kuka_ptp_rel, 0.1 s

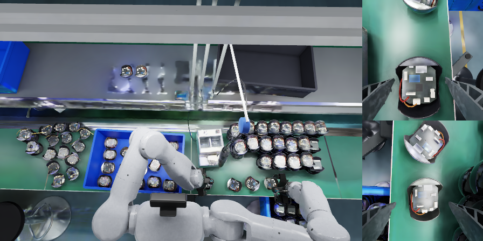R joints -67 27 6 -100 3 -27 18, 148 -527 66, 20 15 -97, 98 7 21, 79. L joints 166 109 -134 -111 -119 11 22, 155 -160 25, 0 -36 -93, -100 0 0, 80. Camera 71 -45 1254, 35 2 -94, 2 -100 -1

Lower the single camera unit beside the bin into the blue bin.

R: GRIP(79.6)
L: PTP_REL {A1 -0.13, A2 -0.06, A3 -0.01, A4 0.08, A5 0.08, A6 0.10, A7 -0.51}
L: GRIP(50.3)
